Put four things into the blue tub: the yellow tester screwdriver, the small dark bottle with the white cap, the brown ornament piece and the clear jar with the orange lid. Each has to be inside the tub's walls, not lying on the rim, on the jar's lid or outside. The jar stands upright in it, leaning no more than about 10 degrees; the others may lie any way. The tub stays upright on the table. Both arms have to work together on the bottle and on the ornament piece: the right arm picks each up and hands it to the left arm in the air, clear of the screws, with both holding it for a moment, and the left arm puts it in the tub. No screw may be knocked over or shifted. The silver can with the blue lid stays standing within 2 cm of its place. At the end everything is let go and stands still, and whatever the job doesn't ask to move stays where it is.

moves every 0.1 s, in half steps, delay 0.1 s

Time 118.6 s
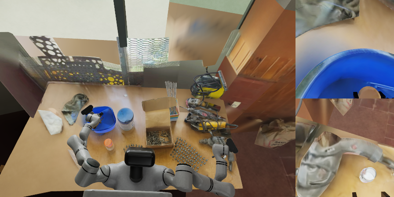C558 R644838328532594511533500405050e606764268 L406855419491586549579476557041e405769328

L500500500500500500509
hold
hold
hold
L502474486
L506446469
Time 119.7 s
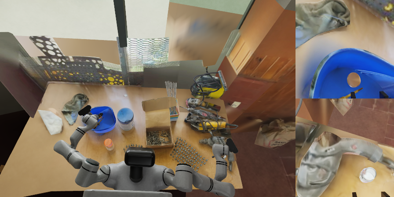C558 R644838328532594511533500405050e606764268 L411830404494586550582475552050e390762317

L503440431503550510514e448470426
L506464435503552508509
L505472443503552508500
L507480447503552508500
L508482451505552507500
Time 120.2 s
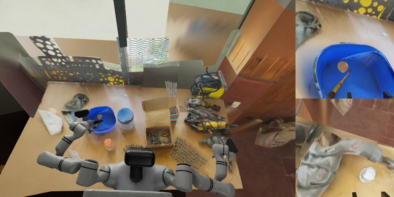C558 R644838328532594511533500405050e606764268 L414817388512585552598482507063e378753301

L510488448503552508500
L511492444503552508500
L514498440503552506500e494492454
L514502438503552506500e499500460
L517512431503552506500
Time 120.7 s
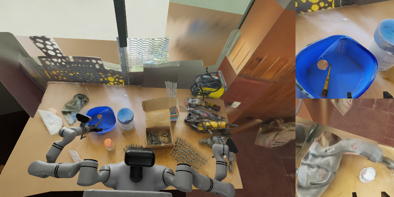C558 R644838328532594511533500405050e606764268 L419815372532585543586493450063e375747287

L519518429503552506500
L520528423501550506500
L522534421501546506500
L520532435501534504500
L514526456498520502500
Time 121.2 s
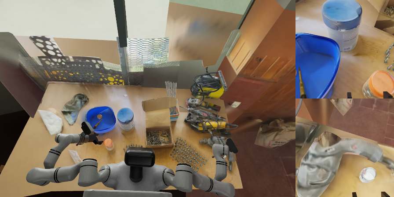C558 R644838328532594511533500405050e606764268 L423821355542586529559499419063e375748280

L512520468500514500500
L510520470500514500500e506518485
L506512483500508500500
L501504496
hold
